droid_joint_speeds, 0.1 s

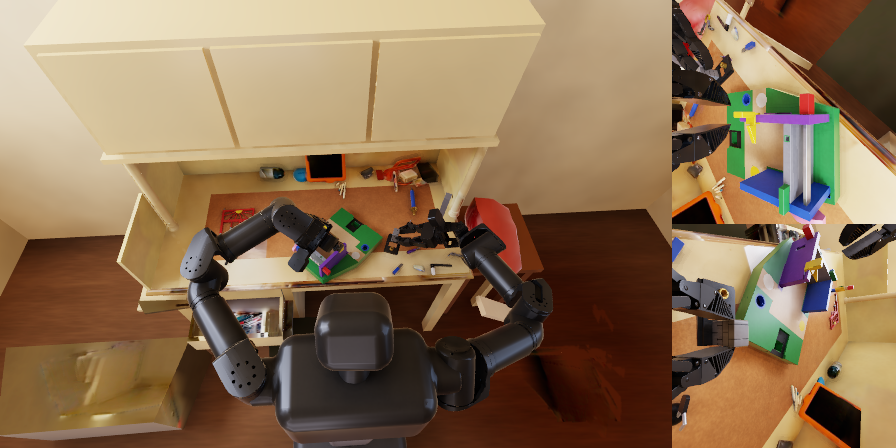R joints 128 -117 -118 -83 -50 6 50, 544 -229 84, 33 81 -49, 93 -37 0, 32. L joints -94 34 -78 -98 -50 -66 -46, 468 15 180, 34 -35 -87, 72 69 1, 21. Camera -165 36 1249, 55 -2 -83, -5 -100 -1

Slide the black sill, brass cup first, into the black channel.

[-0.21, -0.12, -0.07, -0.06, -0.10, 0.43, -0.28, 1.00, 0.23, 0.45, 0.24, 0.10, 0.02, 0.27, 0.37, 0.76]
